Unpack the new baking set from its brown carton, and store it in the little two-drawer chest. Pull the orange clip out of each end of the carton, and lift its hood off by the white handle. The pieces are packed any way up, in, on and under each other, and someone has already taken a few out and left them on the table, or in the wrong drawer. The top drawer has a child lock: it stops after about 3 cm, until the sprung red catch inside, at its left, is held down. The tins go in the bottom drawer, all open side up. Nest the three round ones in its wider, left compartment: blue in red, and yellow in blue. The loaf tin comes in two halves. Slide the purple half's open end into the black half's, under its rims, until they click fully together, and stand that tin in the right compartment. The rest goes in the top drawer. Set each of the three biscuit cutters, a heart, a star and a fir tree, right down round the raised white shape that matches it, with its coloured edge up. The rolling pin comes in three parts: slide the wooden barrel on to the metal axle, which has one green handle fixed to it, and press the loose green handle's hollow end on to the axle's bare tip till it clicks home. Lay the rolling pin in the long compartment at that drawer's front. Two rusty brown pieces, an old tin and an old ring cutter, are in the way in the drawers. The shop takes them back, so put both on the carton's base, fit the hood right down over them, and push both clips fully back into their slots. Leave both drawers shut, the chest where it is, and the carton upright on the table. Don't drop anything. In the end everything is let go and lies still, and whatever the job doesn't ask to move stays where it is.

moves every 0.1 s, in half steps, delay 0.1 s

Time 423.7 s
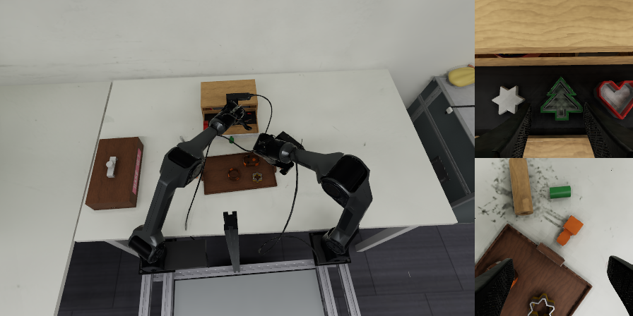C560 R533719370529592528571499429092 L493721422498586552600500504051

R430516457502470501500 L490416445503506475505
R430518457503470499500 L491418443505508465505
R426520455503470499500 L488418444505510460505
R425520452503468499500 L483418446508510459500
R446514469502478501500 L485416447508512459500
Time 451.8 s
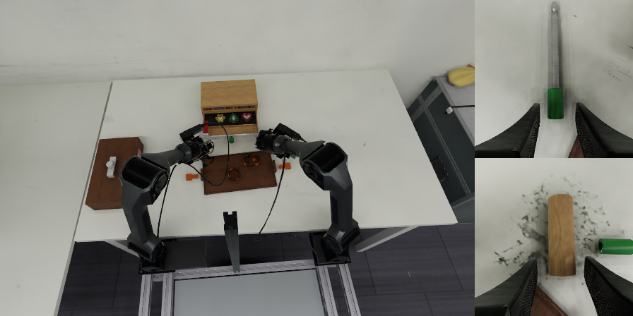C560 R540734394533586539577499436045 L453734387478590538586500550034

R511514509 L493516510
R511514509 L493514510
R509508509 L495508506
R508504506 L496504505
R505500503 L496500505
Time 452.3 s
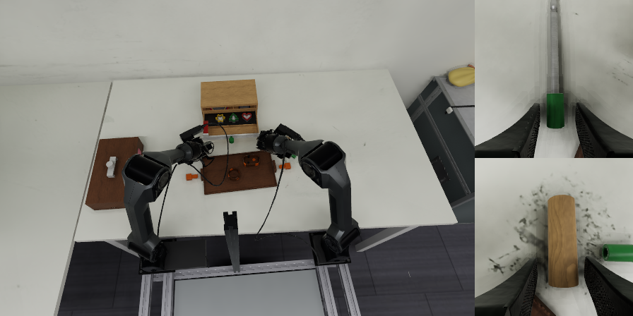C560 R540736395533586539577499436045 L452737387478590538587500550034

R505500503 L497500503
R505500503 L497500503
R505500503 L497500503
R504500502 L497500503
hold
hold
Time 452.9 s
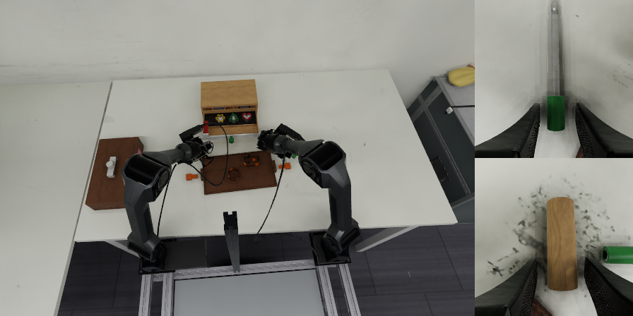C560 R541736395533586539577500436045 L451737388478590539586499551034

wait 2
R500500500500500500491 L500500500500500500491
R500500500500500500491 L500500500500500500491
R500500500500500500482 L500500500500500500482
R500500500500500500482 L500500500500500500484
R500500500500500500482 L500500500500500500487
